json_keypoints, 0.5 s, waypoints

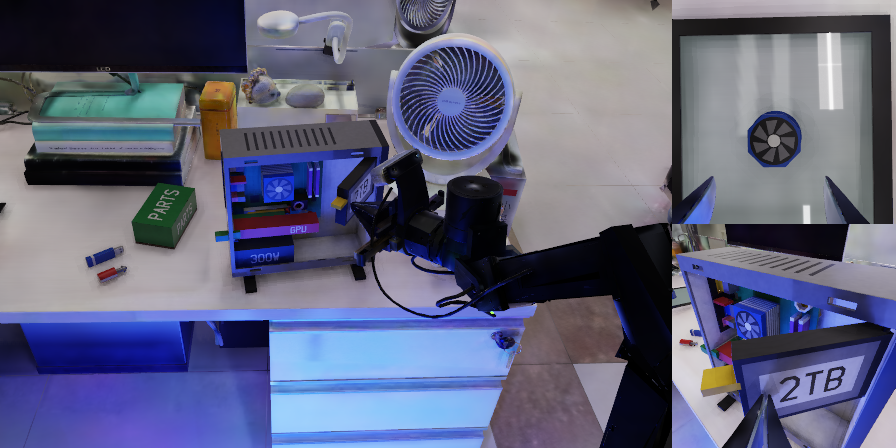R 415 -39 185, 60 77 -19, 79 -61 1, 0. L 408 668 88, 36 6 -93, 15 -99 -1, 65. Camera -246 -40 699, 77 4 -64, 9 -99 5
{"right": {"points": [342.5, -131.9, 207.3, 407.0, -32.8, 184.5, 422.8, -45.1, 184.6]}, "left": {"points": [365.5, 661.3, 199.5, 414.6, 626.5, 87.4, 401.8, 710.4, 87.9]}}

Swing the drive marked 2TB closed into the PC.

{"right": {"points": [347.1, -79.1, 210.3, 432.5, 3.1, 189.2, 445.1, -12.4, 189.3]}, "left": {"points": [365.4, 661.2, 199.3, 414.6, 625.7, 87.1, 401.6, 710.8, 87.6]}}
